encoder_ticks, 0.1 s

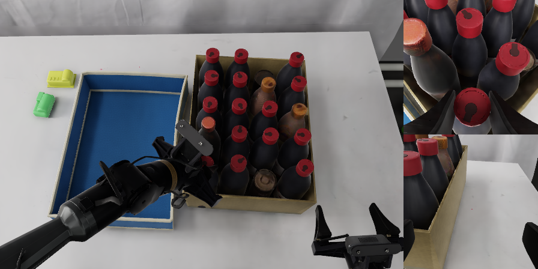R joints 4 2 1 -5 19 4, 180 -294 166, 97 2 -25, 2 -100 2, 100. L joints -46 87 -60 -7 24 6, 274 -19 200, 46 -53 -72, -75 -66 0, 31. Camera -3 0 865, 46 -2 -89, -2 -100 1
2092,2068,2055,1987,2268,2098,100,1522,3033,1366,1972,2321,2111,31

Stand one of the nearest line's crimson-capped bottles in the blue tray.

2092,2068,2055,1987,2268,2098,100,1521,3011,1340,1992,2337,2090,0
